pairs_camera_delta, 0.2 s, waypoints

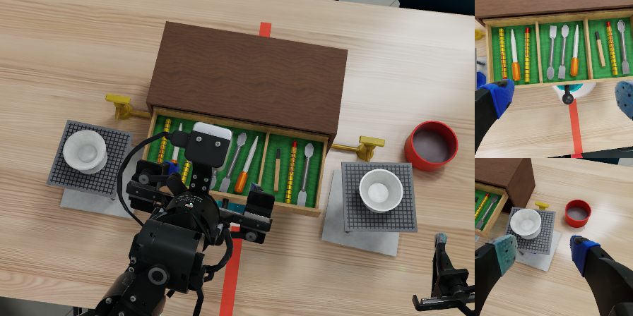R 261 90 652, -9 -66 75, 99 -10 4, 47. L -30 27 709, 17 -32 93, 96 26 -9, 93. Camera 899, 0 -31 -95

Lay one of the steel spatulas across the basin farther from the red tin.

R: position x=+0 y=+0 z=+0 rotation rx=+0.0 ry=-0.1 rz=+0.0 grip=+1 | L: position x=+2 y=-1 z=+1 rotation rx=-0.3 ry=-0.1 rz=+0.2 grip=-1
